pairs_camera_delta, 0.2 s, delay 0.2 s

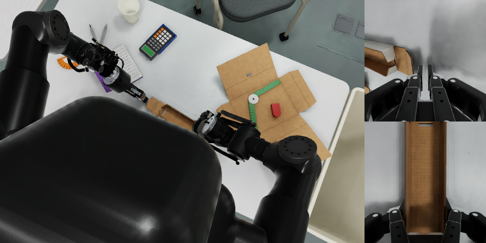R 38 29 1044, -24 1 97, 53 -84 14, 55. L -141 -82 1055, 51 39 77, -68 -37 63, 10. Camera 1047, 0 -16 -99

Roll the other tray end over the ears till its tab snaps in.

R: position x=+0 y=+0 z=+0 grip=-8 | L: position x=+23 y=+11 z=-12 rotation rx=-1.9 ry=+2.6 rz=-0.4 grip=+12
